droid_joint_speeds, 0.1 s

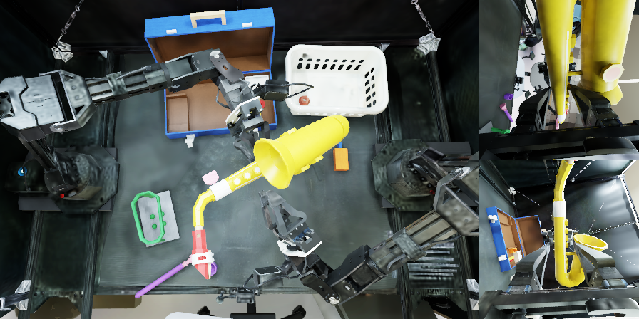R joints 40 17 17 -97 100 40, -82 -47 295, 79 58 20, -9 -20 97, 51. L joints 23 21 -7 -83 84 4, -19 -37 303, -89 -44 -14, -5 -20 98, 39. Camera -136 -5 860, 22 2 -98, -1 -100 -2

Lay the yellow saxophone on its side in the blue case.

[0.00, -0.11, 0.13, -0.11, 0.02, -0.35, 0.40, 0.20, -0.16, 0.17, -0.14, 0.02, -0.22, 1.00]
